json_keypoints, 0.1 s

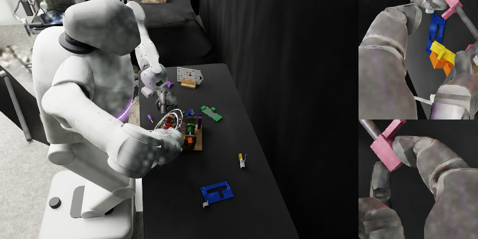R 314 -133 96, 50 62 -61, 83 -15 53, 12, tips -41 -84 194, -41 -104 195, -24 -78 97, -5 -82 91, 16 -87 80. L 299 0 178, -26 -87 -42, 55 22 -80, 48, tips -50 67 199, -48 124 199, -25 77 99, -5 79 94, 14 83 85. Camera 259 -829 1058, 8 68 -73, 99 -12 0
{"right": {"points": [254.1, -206.7, 169.2, 300.5, -130.4, 87.5, 327.5, -135.2, 104.6], "thumb": [-41.5, -84.4, 193.6], "index": [-40.7, -103.8, 194.5], "middle": [-24.3, -77.8, 96.6], "ring": [-4.5, -81.7, 91.4], "little": [16.2, -87.3, 80.5]}, "left": {"points": [330.0, 104.4, 227.9, 317.6, 7.3, 150.6, 280.0, -7.6, 205.2], "thumb": [-49.6, 66.8, 198.9], "index": [-48.1, 124.0, 199.0], "middle": [-25.3, 76.8, 99.4], "ring": [-5.3, 79.2, 94.0], "little": [13.7, 82.8, 84.6]}}

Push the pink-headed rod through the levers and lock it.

{"right": {"points": [253.8, -204.4, 168.1, 305.9, -128.4, 90.5, 322.5, -131.5, 101.3], "thumb": [-41.5, -84.3, 193.7], "little": [16.2, -87.4, 80.4]}, "left": {"points": [330.0, 104.5, 228.0, 318.0, 7.6, 150.2, 279.6, -7.6, 205.8], "thumb": [-49.6, 67.0, 198.9], "index": [-47.9, 123.5, 198.9]}}
